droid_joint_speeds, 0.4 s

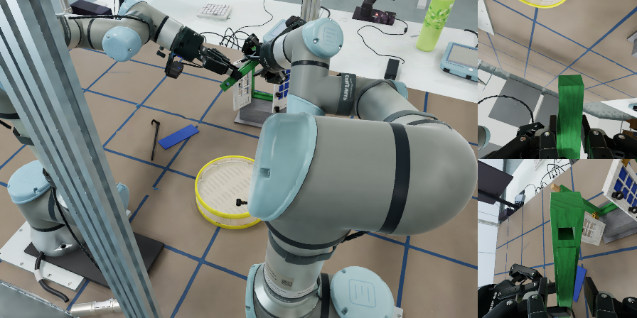R joints 104 -97 121 -158 -60 40, 461 19 340, 45 62 -64, -5 -70 -71, 44. L joints -82 -83 -122 -67 26 -110, 448 56 316, 10 -89 -45, 89 28 -35, 28. Camera -367 -279 928, 63 26 -73, 37 -93 0

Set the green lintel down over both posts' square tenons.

[-0.01, 0.00, -0.01, 0.03, 0.02, -0.03, 0.95, 0.00, 0.00, 0.00, 0.00, 0.00, 0.00, 1.00]
